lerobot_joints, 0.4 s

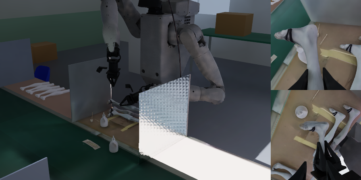R joints 39 -177 -26 120 109 13 -31, 423 -63 269, -3 -6 -100, -87 -49 5, 29. L joints -14 28 -34 -125 -19 28 22, 376 -40 122, 58 -66 -47, -81 -44 -39, 22. Camera 1650 1199 868, -71 -62 -34, -66 75 0
{"right_j1.pos": 39.2, "right_j2.pos": -176.7, "right_j3.pos": -25.8, "right_j4.pos": 119.9, "right_j5.pos": 109.2, "right_j6.pos": 13.3, "right_j7.pos": -31.2, "right_grip.pos": 33, "left_j1.pos": -14.5, "left_j2.pos": 28.1, "left_j3.pos": -34.0, "left_j4.pos": -125.3, "left_j5.pos": -19.0, "left_j6.pos": 27.9, "left_j7.pos": 21.7, "left_grip.pos": 24}

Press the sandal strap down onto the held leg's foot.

{"right_j1.pos": 39.2, "right_j2.pos": -176.7, "right_j3.pos": -25.8, "right_j4.pos": 119.9, "right_j5.pos": 109.2, "right_j6.pos": 13.3, "right_j7.pos": -31.2, "right_grip.pos": 33, "left_j1.pos": -6.3, "left_j2.pos": 31.1, "left_j3.pos": -35.5, "left_j4.pos": -119.2, "left_j5.pos": -14.3, "left_j6.pos": 27.6, "left_j7.pos": 36.3, "left_grip.pos": 0}
